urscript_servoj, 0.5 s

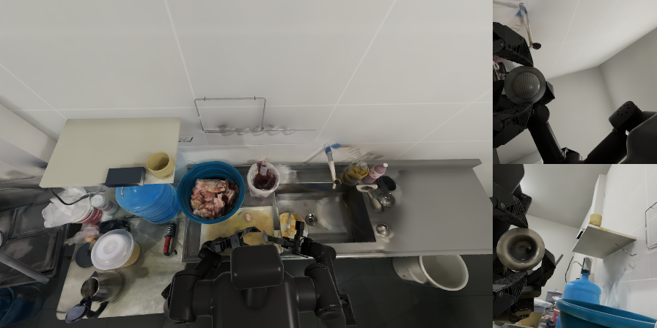R joints 25 -20 -9 -110 -65 67 69, 219 -75 491, 20 91 35, 25 30 -92, 68. L joints 7 24 -38 -85 22 -57 -53, 217 -64 492, 4 -92 40, -95 -16 -28, 57. Camera 80 26 1596, 45 -2 -89, -4 -100 0
servoj([0.4340, -0.3569, -0.1494, -1.9220, -1.1339, 1.1613, 1.2037]) # right
rq_move(71) # right
servoj([0.1220, 0.4177, -0.6705, -1.4857, 0.3761, -0.9911, -0.9322]) # left
rq_move(100) # left

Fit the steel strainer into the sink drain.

servoj([0.4754, -0.4645, -0.2767, -1.8861, -1.0964, 1.1691, 1.1690]) # right
rq_move(90) # right
servoj([0.1442, 0.4728, -0.6637, -1.5018, 0.4261, -1.0207, -0.9562]) # left
rq_move(98) # left
